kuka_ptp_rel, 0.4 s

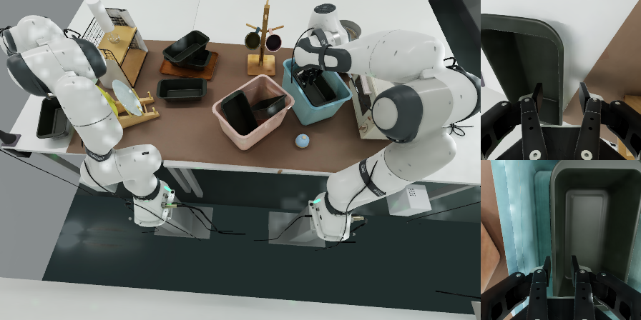R joints 14 -3 3 -124 -8 121 -2, 504 -269 159, 2 -10 -100, 43 -90 10, 30. L joints 17 24 24 -101 14 113 17, 380 885 89, -41 16 -90, 28 -91 -29, 49. Camera -272 -10 951, 41 3 -91, 8 -100 1

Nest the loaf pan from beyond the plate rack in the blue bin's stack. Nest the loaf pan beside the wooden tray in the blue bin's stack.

R: PTP_REL {A1 0.78, A2 -1.74, A3 1.73, A4 5.32, A5 0.16, A6 -6.62, A7 -1.19}
R: GRIP(29.9)
